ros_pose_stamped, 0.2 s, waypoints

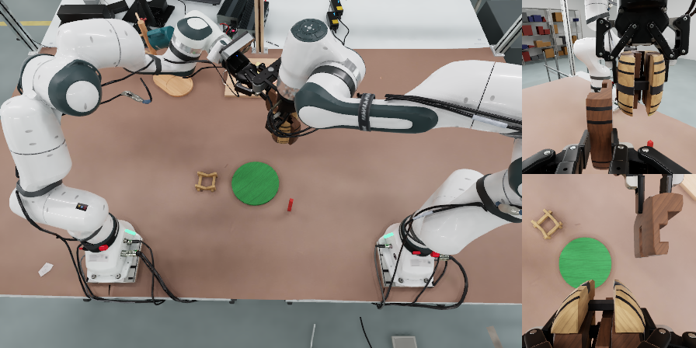R 261 -79 369, 8 9 -99, 72 -69 -1, 83. L 392 -28 352, -64 -71 -29, -74 67 0, 26. Camera -281 -27 1123, 44 2 -90, 2 -100 -1
right_pose: {position: {x: 0.2607, y: -0.0791, z: 0.3693}, orientation: {x: -0.918, y: -0.392, z: -0.053, w: 0.026}}
right_gripper: {position: 0.0831}
left_pose: {position: {x: 0.3919, y: -0.0281, z: 0.3516}, orientation: {x: 0.326, y: -0.734, z: 0.242, w: 0.545}}
left_gripper: {position: 0.0258}

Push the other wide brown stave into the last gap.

right_pose: {position: {x: 0.2607, y: -0.0790, z: 0.3693}, orientation: {x: -0.918, y: -0.392, z: -0.054, w: 0.026}}
right_gripper: {position: 0.0438}
left_pose: {position: {x: 0.3677, y: 0.0040, z: 0.3659}, orientation: {x: 0.320, y: -0.743, z: 0.230, w: 0.541}}
left_gripper: {position: 0.0000}
